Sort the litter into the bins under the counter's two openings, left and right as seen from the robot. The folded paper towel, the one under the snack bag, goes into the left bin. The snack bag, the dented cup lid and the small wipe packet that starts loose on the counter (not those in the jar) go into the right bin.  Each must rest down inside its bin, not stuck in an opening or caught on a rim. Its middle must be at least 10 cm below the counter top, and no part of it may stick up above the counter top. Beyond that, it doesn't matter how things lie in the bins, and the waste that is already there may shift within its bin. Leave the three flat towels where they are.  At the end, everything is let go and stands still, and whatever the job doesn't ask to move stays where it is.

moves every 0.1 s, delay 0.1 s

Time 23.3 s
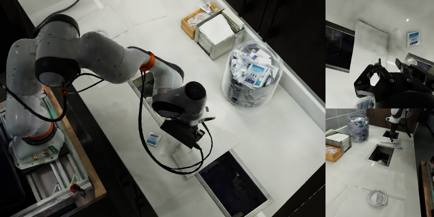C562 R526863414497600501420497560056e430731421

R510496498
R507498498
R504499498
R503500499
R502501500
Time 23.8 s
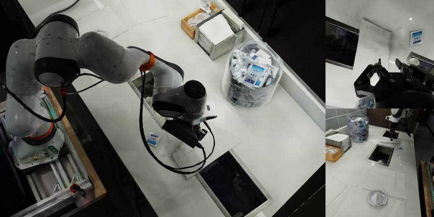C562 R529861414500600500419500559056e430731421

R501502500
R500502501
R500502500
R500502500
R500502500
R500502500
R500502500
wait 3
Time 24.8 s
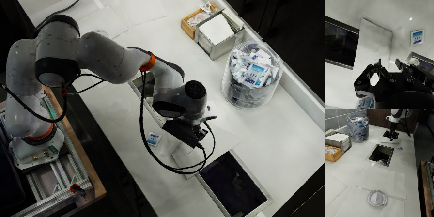C562 R529862414500600500419500559056e431731421

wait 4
R499507501
R500513503500502500500
R500517504
R501516504
R503514504
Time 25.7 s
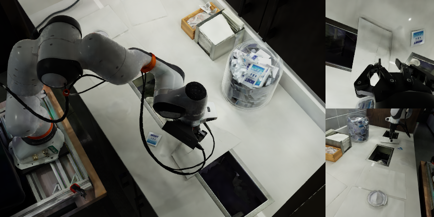C562 R528865414498600500420498560056e432732421

R504512503
R505511502
R505509502
R505509503
R505510503
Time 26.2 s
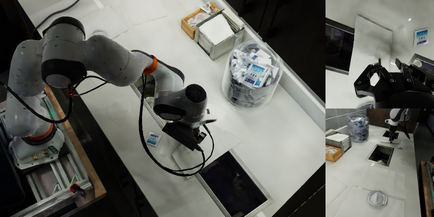C562 R528869414498600499420498560056e434734421

R504508503
R504506503
R504503503
R504502503
R504501503
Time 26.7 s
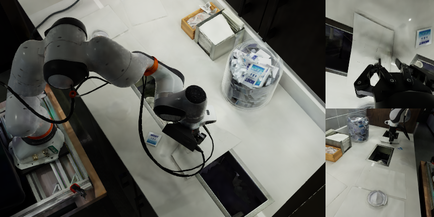C562 R529870414498600499420499560056e435734421

R503502503
R501501502
R500501502
R499501502
R498501501
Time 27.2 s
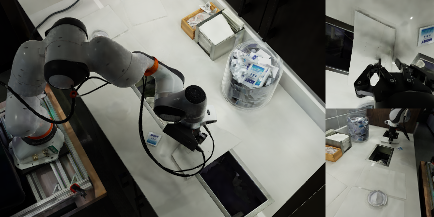C562 R530871414500600500420500561056e436734422

R498501501
R498500501
R498500501
R498500501
R498500501
R498500501
R498500500
R498500500
R498499500500500501483
R498498500500500501483
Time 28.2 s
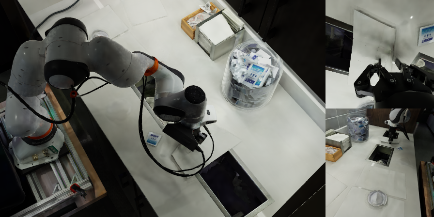C562 R530871414500600500421500561055e436734422

R498498500500500501468
R496499501500500501478
R496499501500500502461
R497499500500500501466
R499500497500500501476
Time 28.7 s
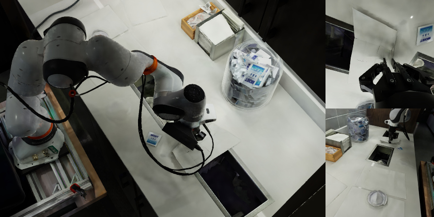C562 R530870416500600500420500561020e435734422

R501500495499501501484
R501500495499501501485
R501500495499501501485
R501500495
R501500495
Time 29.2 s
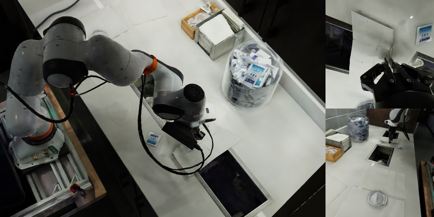C562 R529870416500600500420500561015e435734422

R501500495
R501500496
R501500496
R501500497
R501501498
hold
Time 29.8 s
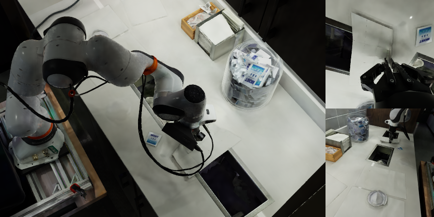C562 R529870415500600500421500561015e435734422

R501483500
R501466500
R501446501
R500428502
R497423505501505500490
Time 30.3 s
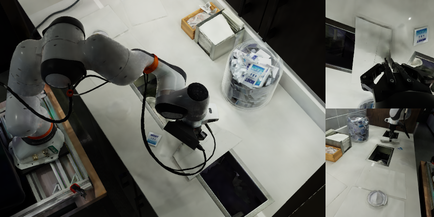C562 R531861413498600499421499562015e432732421

R494424506502512501490
R491434510503518503490
R490443513503522504490
R489452520503524505490
R488458526504525505490
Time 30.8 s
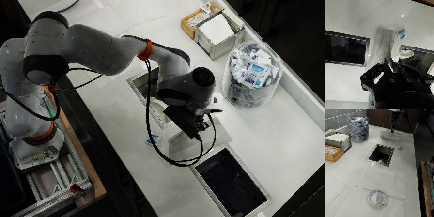C562 R530840414494600502435495575015e423727421

R487463533504525505490
R485465539504526506490
R482469545504526506490
R480472549504526506490
R484480539504518504490
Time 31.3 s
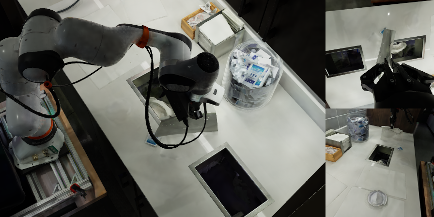C562 R526829424487599505463490593015e420725422

R483482540504518504490
R481482543504519505490
R484484537504516504490
R483482542503517504490
R481481546503519505490
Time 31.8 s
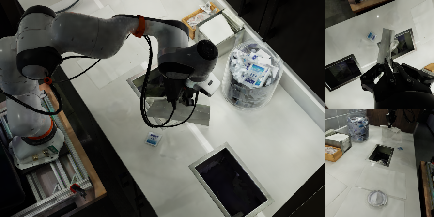C562 R521825436482598509487488598015e418724423

R483483539503516504490
R481482542503517505490
R480481544503519506490
R482483538503516505490
R483483538502515504490
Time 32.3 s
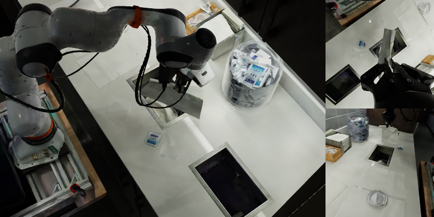C562 R516822448477597513510489599015e417724425

R483483536502514504490
R483484535502514505490
R485485531503511504490
R486486527503510503490
R488487524503508503490
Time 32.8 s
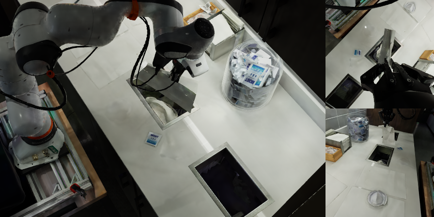C562 R513819457474595515527492596015e416724426

R488487522503507502490
R489487521503506502490
R489488521503506502490
R489488520503506502490
R489488520504505502490
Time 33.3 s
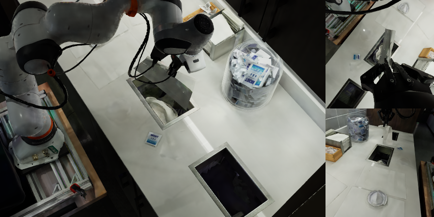C562 R511818462473595517536494593015e416723427

R490489518504504501490
R491490515504502501490
R492490513504501500490
R492491512504501500490
R493491512504501500490
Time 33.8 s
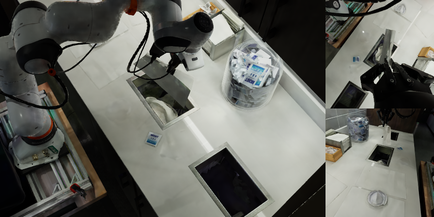C562 R510817464472594518539494592015e415723427

R493491511504501500490
R493492509
R494494505
R496498502
R497501499
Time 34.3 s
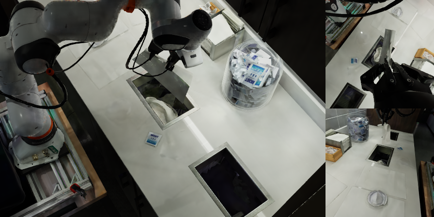C562 R509814467472594521540491591015e414723427

R498503498
R499503498
R501502498
R502501499
R502500500
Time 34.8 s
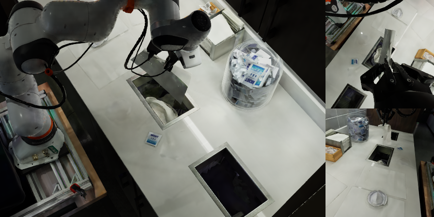C562 R508815466471594521540492591015e414723427

R502500501
hold
hold
R502500500
R502501500
R502501500
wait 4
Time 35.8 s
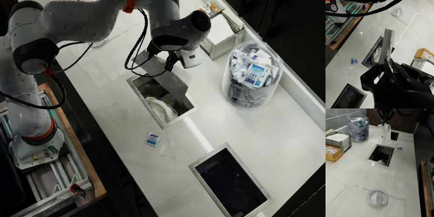C562 R509815467472594521540491591014e414723427

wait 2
R504515500
R508529500
R509532501
R508541501
R506545501
R505549501
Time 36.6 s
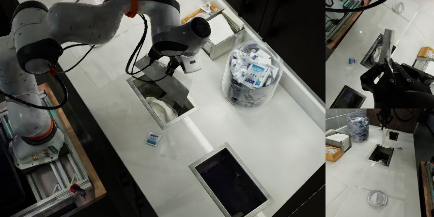C562 R510824466473594521541491591014e416724427

R503551501
R503552501
R503552502
R503551502
R503552502
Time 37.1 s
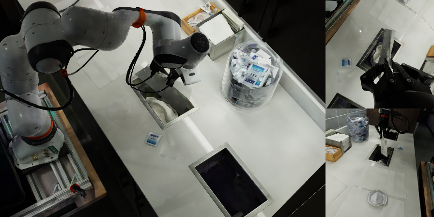C562 R510842466473594521541491591014e422727429

R503550502
R500550502497500497490
R498551502495502494490
R497538503495502494490
R494538503494503494490
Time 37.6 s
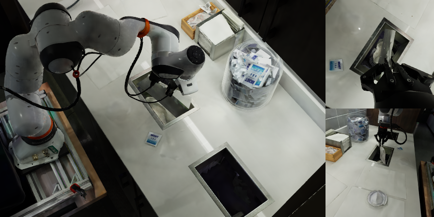C562 R510860466476595520542492591014e428731432

R495539503492504493490
R496531502493503494490
R495537501492503493490
R495541499491503492490
R497533498492502494490
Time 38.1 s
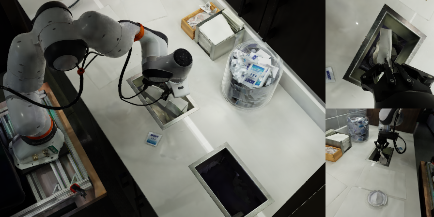C562 R508874467487598515546493589014e430732436

R496534497491501494490
R498534497491500494490
R500526497493500496490
R499527497493499496490
R501526496493499496490
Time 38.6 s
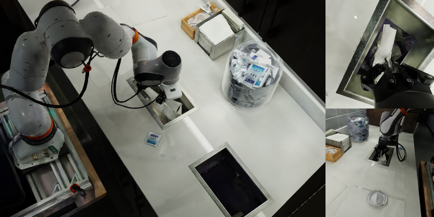C562 R505884468492599509547495588014e432735439

R501526496493499496490
R501521496494499497490
R501519497494499497490
R503516497495499497490
R503515497495499497490
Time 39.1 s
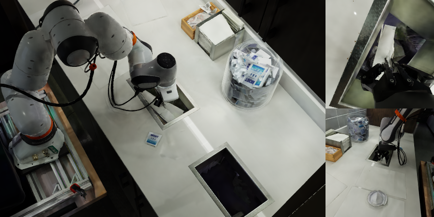C562 R504891467496600506548497588014e434738442

R502514497495498498490
R502514497495498498490
R502514498495498498490
R502514498495499498490
R503511498496499498490
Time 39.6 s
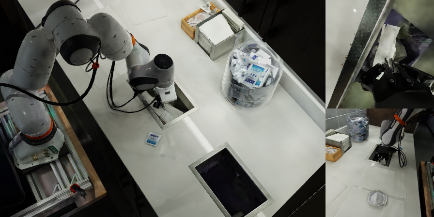C562 R504894467498600504547498588014e436740444

R503508498496499499490
R504506498496498499490
R504504498496498499490
R504503498497498499490
R504504498497499499490
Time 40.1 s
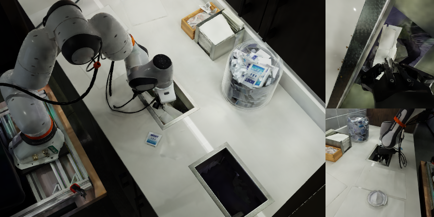C562 R504896467499600502547498588014e436740445

R503504499
R503503500
R503502501
R503501501
R503500501
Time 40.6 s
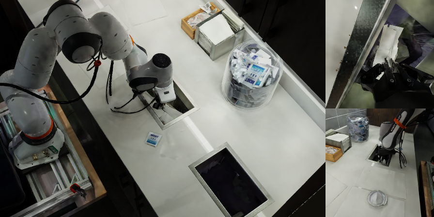C562 R504897467500600500547500588014e436741447

R502500500
hold
hold
R499499500500500501530
R499499500500500501530
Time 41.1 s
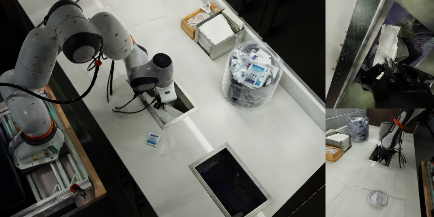C562 R505897467500600500547500588014e437741447

R499499500500500501530
R499499500500500501521
R499499499500500501512
hold
hold
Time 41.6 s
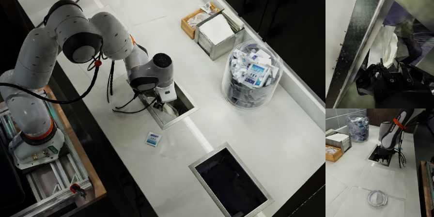C562 R505897467500600500547500588044e437741447

hold
hold
hold
hold
hold
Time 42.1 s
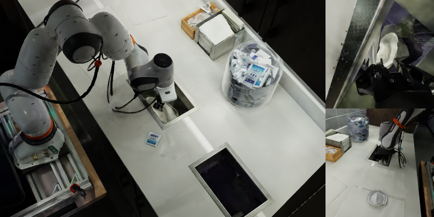C562 R505897466500600500547500588044e437741447

hold
hold
hold
hold
hold
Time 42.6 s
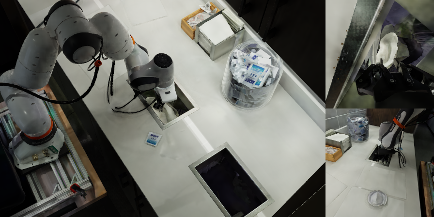C562 R505897466500600500547501588044e437741447

hold
hold
hold
R499482501
R499464501
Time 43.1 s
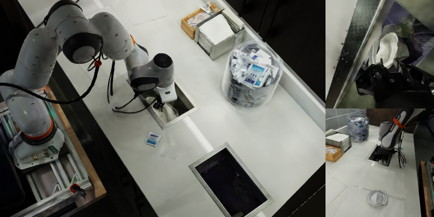C562 R505897466500600500547501588044e436741446

R499443501500498500500
R498428500500497500500
R495421500500490499500
R490420500501485499500
R478430508501479500540
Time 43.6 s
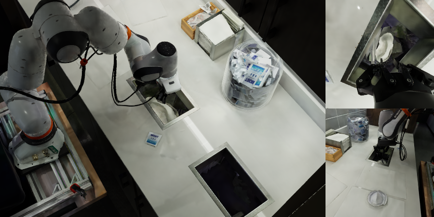C562 R507877467499600499540501591044e427732441

R469441516501475500540
R461463525500476500540
R456482532501478500532
R455495535501481500522
R456502534501482500513
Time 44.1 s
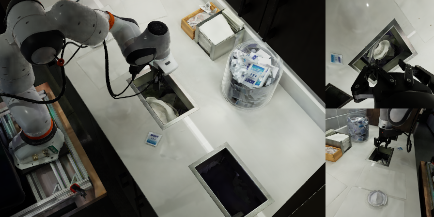C562 R499859474499600499515501599079e413724434

R458503534500483500500
R461502533501483499500
R462501534501483499500
R462501534502483498500
R463501534502484498500
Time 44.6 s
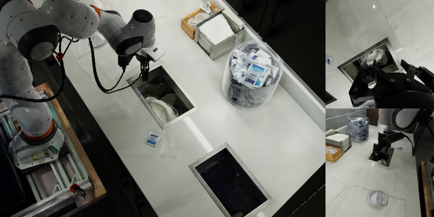C562 R485859487498600498494502600087e408722435

R463501534502484498500
R463501535503483498500
R464501535503483498500
R464501535503483498500
R465501536503484498500
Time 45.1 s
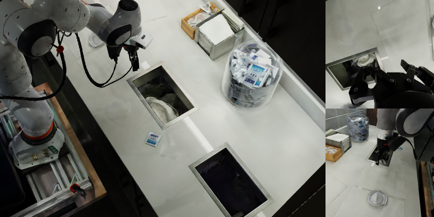C562 R470860501498600497472502596087e405722437

R465502536503484498500
R465502536503484498500
R465502537503483498500
R466503537503483498500
R466503539503483499500
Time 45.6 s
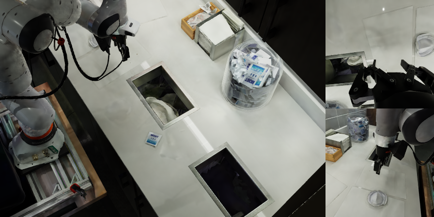C562 R458859512498600497456502590087e402722439

R467504540503483499500
R468504541503484499500
R468506543503484500500
R469507542503484500500
R472508540502485500500
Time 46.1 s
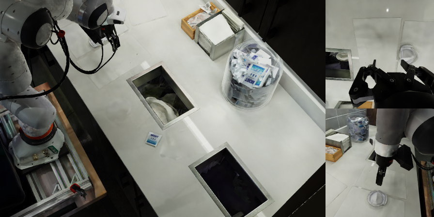C562 R444859525500600498438501578087e400722442

R477509534502488500500
R481508530502490500500
R484508526502492501500
R486507523502493501500
R488507521501493501500
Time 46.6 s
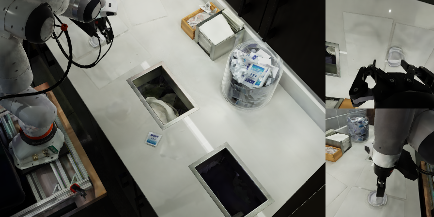C562 R438859532500600498429501571087e400723446

R489507519501494501500
R489507517501495501500
R489506516501495501500
R489506516501495501500
R490506515501495501500
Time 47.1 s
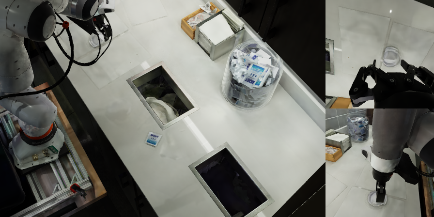C562 R435859536500600499426501567087e401724447

R492506513501497501500
R494506511
R495506509
R495505509
R495505508
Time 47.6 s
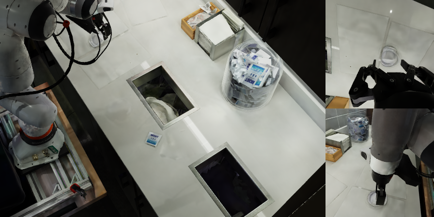C562 R434860538500600499424501565087e401724448

R496505508
R497504506
R499503504
R500501502
hold
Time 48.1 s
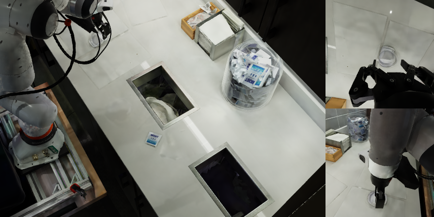C562 R432861539499600499423500564087e402725450

hold
hold
hold
hold
hold
